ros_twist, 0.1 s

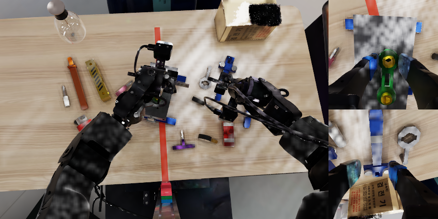R 375 -212 63, 41 3 -91, 33 93 17, 35. L 397 -10 90, 36 -13 -92, -27 -96 3, 27. Camera 154 1 750, 22 -2 -98, -5 -100 1

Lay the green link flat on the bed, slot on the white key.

right_twist: {linear: {x: 0.012, y: -0.003, z: 0.003}, angular: {x: -0.02, y: -0.03, z: 0.01}}
right_gripper: {position: 0.034}
left_twist: {linear: {x: 0.013, y: 0.005, z: 0.012}, angular: {x: 0.01, y: -0.03, z: 0.02}}
left_gripper: {position: 0.000}
